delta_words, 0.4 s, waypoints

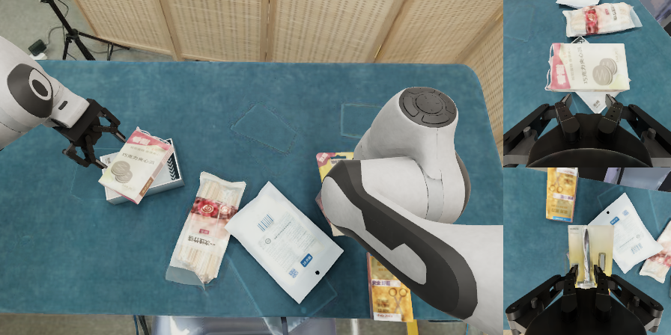R 215 692 224, 0 100 -1, -99 -1 -11, 33. L -346 768 345, 37 91 -20, -46 -1 -89, 70. Camera 844, 0 93 37, 100 0 0

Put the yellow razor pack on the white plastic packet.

R left 77 down 9 near 44 ccw 22 close 32 L right 0 open 1
